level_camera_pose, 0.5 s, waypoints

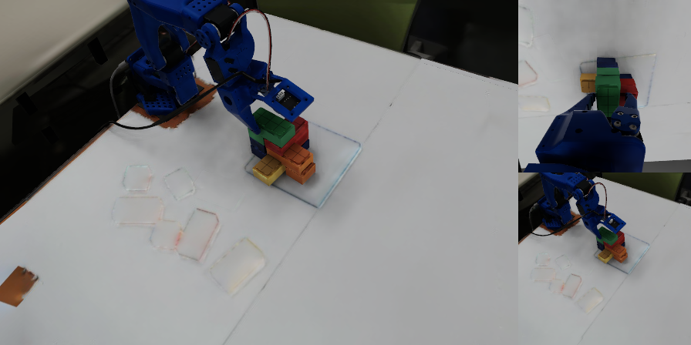R -43 456 431, 18 97 -14, 67 -2 75, 40. Camera 536, -9 80 59, 99 11 0
R489614358518597486567498575040

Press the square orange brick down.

R481602366530592475567499575060
